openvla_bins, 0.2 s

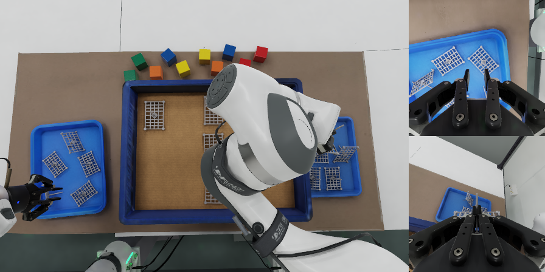R 298 -9 476, 82 16 55, 14 87 -47, 4. L -500 195 672, 19 15 97, -8 99 -14, 30. Camera 868, 0 -12 -99

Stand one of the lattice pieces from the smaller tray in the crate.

96 140 145 166 155 130 0 123 138 158 128 128 128 88
